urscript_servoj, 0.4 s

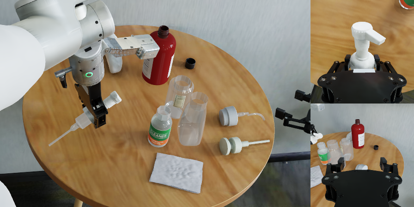R joints 29 63 -59 -91 57 -13 12, 508 -210 157, 74 62 -26, 64 -77 0, 69. L joints -76 24 98 -52 -35 44 -43, 568 179 65, 17 -8 -98, -88 -47 -11, 42. Camera -2 202 717, 67 -18 -73, -11 -98 13
servoj([0.4988, 1.0954, -1.0248, -1.5842, 0.9961, -0.2265, 0.2068]) # right
rq_move(3) # right
servoj([-1.3344, 0.4226, 1.7132, -0.9086, -0.6196, 0.7728, -0.7495]) # left
rq_move(103) # left

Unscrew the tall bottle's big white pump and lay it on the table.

servoj([0.4603, 1.1163, -1.0208, -1.6465, 1.0010, -0.2468, 0.0907]) # right
rq_move(0) # right
servoj([-1.3409, 0.2756, 1.8178, -0.7306, -0.5408, 0.7647, -0.8411]) # left
rq_move(255) # left
